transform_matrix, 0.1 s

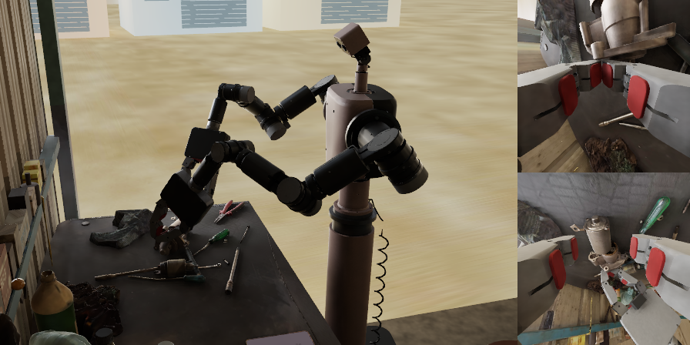R 560 -67 113, 31 46 -83, -83 56 0, 95. L 659 102 61, 49 -36 -79, -64 47 -61, 11. Base. Camera 465 1687 856, -8 -94 -34, -100 8 0
right matrix: -0.467 -0.830 0.306 0.560 -0.691 0.558 0.459 -0.067 -0.551 0.003 -0.834 0.113; gripper: 0.095
left matrix: -0.593 -0.639 0.490 0.659 -0.806 0.472 -0.359 0.102 -0.002 -0.608 -0.794 0.061; gripper: 0.011
base: 0.000 0.000 0.000

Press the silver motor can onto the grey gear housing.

left matrix: -0.592 -0.644 0.483 0.659 -0.806 0.477 -0.351 0.105 -0.004 -0.598 -0.802 0.061
